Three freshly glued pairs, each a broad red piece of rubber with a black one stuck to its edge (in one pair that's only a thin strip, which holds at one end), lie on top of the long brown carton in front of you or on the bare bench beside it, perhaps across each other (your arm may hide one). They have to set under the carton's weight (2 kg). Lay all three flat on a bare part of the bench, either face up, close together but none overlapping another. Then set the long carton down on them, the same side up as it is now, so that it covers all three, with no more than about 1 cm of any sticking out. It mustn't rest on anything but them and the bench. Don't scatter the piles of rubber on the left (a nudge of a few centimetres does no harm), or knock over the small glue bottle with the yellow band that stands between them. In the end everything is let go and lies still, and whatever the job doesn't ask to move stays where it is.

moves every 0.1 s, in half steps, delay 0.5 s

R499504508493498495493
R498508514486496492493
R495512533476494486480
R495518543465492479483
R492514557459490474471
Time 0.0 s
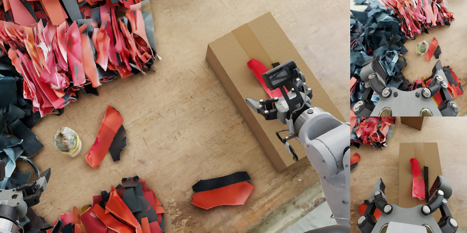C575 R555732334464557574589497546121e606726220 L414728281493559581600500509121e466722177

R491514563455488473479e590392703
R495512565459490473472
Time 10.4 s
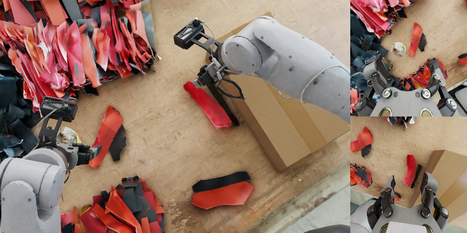C575 R521744344465593510569519570073e605680288 L444737299507590543598502480110e437706200

R649512501485508520512 L501606503
R638512500488506519515 L492590493
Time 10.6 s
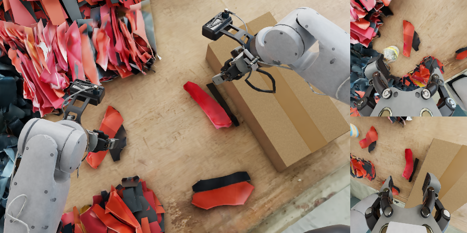C575 R533739343455589506567529568084e617680284 L453742304508597523595500468105e431693214

R623510501489506517510 L495568491e512506503
R590510502491506511509 L499532497e500496504
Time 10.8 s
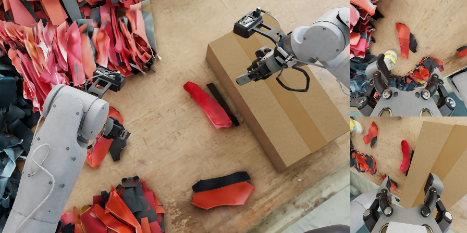C575 R547739343447585502564539566095e628680279 L458747309504599512592501462104e435685227

R559506503495506507505 L496508498
R526502500 L498498504
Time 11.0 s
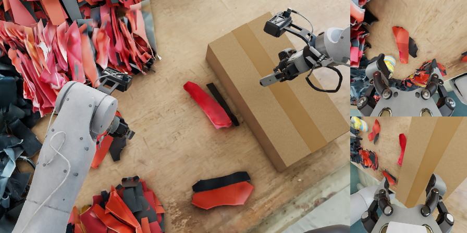C575 R560740342440580498561547564105e635679274 L459757311503599510592501460104e439686230

R513502501
R502500501
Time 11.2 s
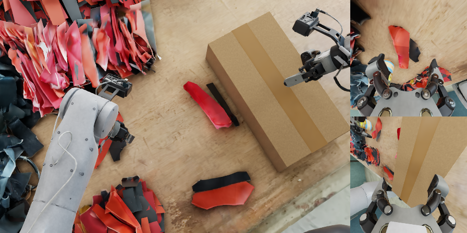C575 R573741342434575496557554561114e639678271 L458766311503600509592500461104e441688230

hold
hold
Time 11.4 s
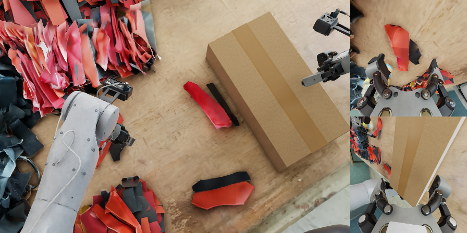C575 R581741342431572495556558559119e640678270 L458768310503600508592500461104e442687231

hold
L497518497501510498500
